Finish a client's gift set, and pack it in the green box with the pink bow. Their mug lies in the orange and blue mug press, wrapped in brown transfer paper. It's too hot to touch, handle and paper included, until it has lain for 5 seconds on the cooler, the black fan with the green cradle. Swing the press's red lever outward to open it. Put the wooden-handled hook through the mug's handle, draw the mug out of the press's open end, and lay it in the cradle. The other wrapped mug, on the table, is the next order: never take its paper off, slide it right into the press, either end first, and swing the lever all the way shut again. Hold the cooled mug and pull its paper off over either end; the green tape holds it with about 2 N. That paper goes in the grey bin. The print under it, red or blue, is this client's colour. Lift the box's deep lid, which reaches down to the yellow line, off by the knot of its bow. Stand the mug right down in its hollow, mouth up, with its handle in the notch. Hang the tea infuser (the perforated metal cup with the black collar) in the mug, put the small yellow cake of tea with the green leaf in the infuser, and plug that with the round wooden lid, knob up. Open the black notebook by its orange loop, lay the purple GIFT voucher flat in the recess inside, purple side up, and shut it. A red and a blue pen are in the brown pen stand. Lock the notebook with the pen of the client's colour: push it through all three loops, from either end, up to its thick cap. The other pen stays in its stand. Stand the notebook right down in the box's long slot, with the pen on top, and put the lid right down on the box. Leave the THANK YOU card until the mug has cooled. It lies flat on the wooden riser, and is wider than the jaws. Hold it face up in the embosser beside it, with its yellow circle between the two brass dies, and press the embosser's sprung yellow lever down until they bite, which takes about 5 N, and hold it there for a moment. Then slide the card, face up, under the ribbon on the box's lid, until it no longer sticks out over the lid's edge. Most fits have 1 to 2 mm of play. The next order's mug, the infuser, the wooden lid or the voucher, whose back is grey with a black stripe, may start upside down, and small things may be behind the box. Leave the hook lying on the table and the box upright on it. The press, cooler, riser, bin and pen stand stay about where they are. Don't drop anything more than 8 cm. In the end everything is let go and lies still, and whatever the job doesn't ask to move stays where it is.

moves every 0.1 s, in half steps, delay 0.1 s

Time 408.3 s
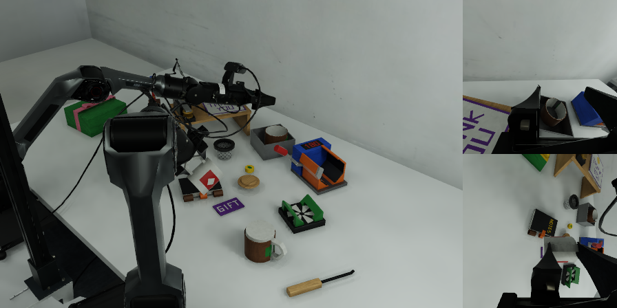C532 R474650480524579556567444549048 L521640551587531538547470417082

R444478546509428446490 L390438493429478519500
R439478543509428446490 L374456472426482522500
R429480539509428446490 L363482443430490526505
R423480536511428448490 L357504425435498530505
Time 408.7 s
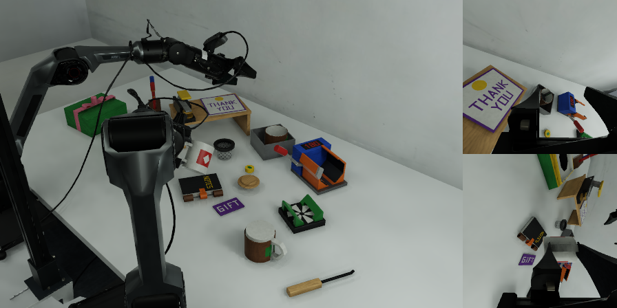C532 R466646487522569569524427564048 L504626550579552533560447440083

R423484527510432451490 L358524406444508532500
R423488522509436455490 L361532398450516532500
R433494515506448463490 L367534390459526529500
R443498511505458470490 L371534385463532525500
